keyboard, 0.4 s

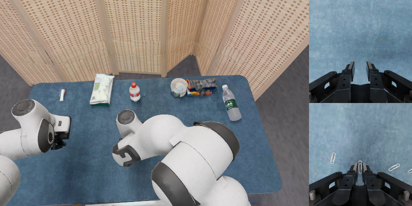R -103 1039 337, 0 100 1, 97 0 23, 9. L -410 898 302, 0 100 0, 9 0 -100, 24. Camera 1084, 1 87 49, 100 -1 0

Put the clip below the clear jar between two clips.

R> a5 f10 L> x1
